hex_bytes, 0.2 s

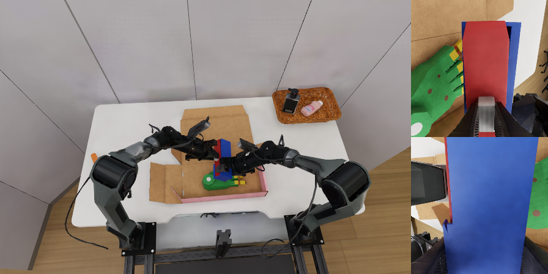R 52 904 350, -65 76 1, 76 65 1, 56. L 13 889 407, 74 67 -2, 67 -74 4, 13. Camera 1051, -2 88 48, 100 2 0

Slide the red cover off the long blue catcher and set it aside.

81B7FD80F7FA7BA7EAD797E97FD7EB80C8447FEFFF
